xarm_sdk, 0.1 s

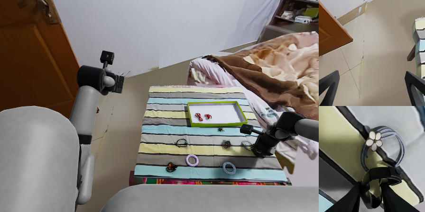R 405 -382 17, -1 1 -100, 77 -64 -1, 28. L 596 274 244, 75 12 -65, -2 -98 -21, 89. Base. Camera 66 59 659, 69 0 -72, 1 -100 1
right.set_servo_cartesian([404.9, -382.3, 16.8, -179.4, -0.2, 50.2])
right.set_gripper_position(265)
left.set_servo_cartesian([596.3, 274.1, 243.5, -162.0, -47.1, -14.7])
left.set_gripper_position(842)
base.move(0.0, 0.0, 0.0)

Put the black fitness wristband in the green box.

right.set_servo_cartesian([404.9, -382.2, 16.8, -179.4, -0.2, 50.2])
right.set_gripper_position(187)
left.set_servo_cartesian([596.3, 274.1, 243.4, -161.9, -47.1, -14.7])
base.move(-0.2, -0.3, 0.0)
